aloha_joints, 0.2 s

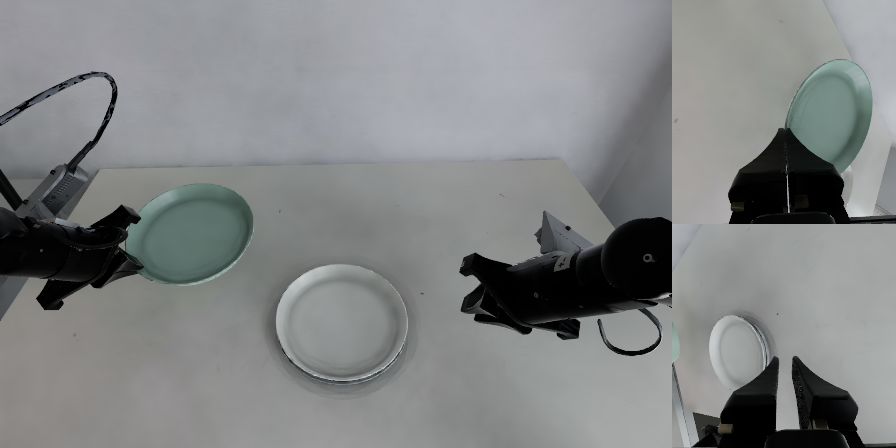R joints 17 82 -41 28 29 18, 279 -152 91, 36 38 -85, -27 -83 -49, 18. L joints 9 82 -44 -43 27 -1, 343 293 97, 53 -17 -83, 56 -66 50, 3. Camera 10 9 507, 71 2 -71, 1 -100 -2
[0.164, 1.437, -0.766, -0.758, 0.474, -0.014, 0.03, 0.298, 1.425, -0.710, 0.491, 0.506, 0.316, 0.19]

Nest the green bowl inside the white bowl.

[0.083, 1.404, -0.731, -0.764, 0.455, -0.014, 0.00, 0.298, 1.425, -0.710, 0.491, 0.506, 0.316, 0.18]
